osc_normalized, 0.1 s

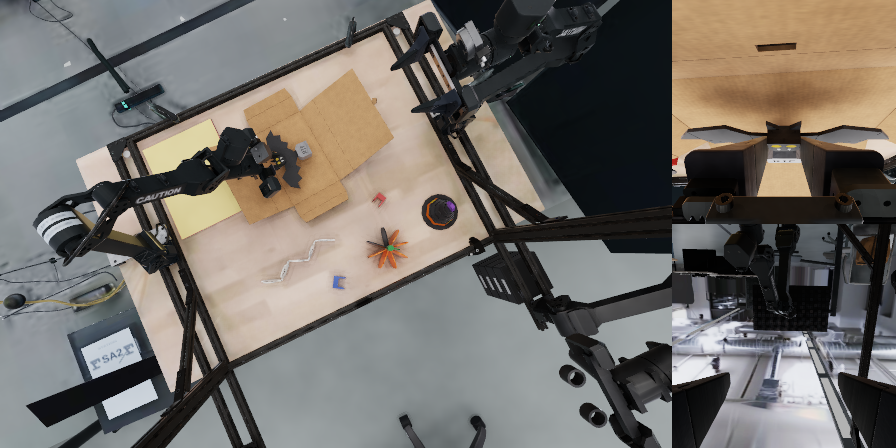R 5 -232 377, 1 100 -4, -100 1 -2, 80. L 102 48 56, 4 -70 -71, 100 2 3, 26. Camera -201 4 871, 8 -3 -100, -43 -90 -1

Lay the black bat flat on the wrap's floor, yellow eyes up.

[0.000, 0.000, 0.000, 0.000, 0.000, 0.000, -1.00, 0.013, 0.000, -0.009, -0.024, 0.008, 0.021, 1.00]
